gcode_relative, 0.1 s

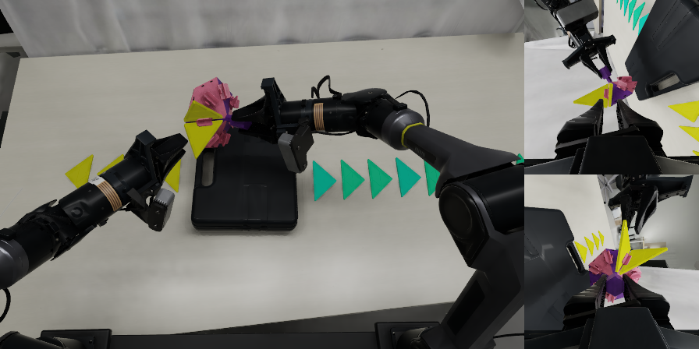R 377 2 201, 16 92 -35, 21 32 92, 26. L 313 110 220, 73 -64 -26, -11 26 -96, 22. Camera -4 2 762, 44 -5 -90, -3 -100 4

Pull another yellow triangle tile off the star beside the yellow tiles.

T1 G91 G1 X0.0 Y0.0 Z0.0 A0.0 B0.0 C0.0 S0.0
T2 G91 G1 X5.3 Y-4.6 Z-2.6 A0.2 B0.4 C-0.5 S21.7
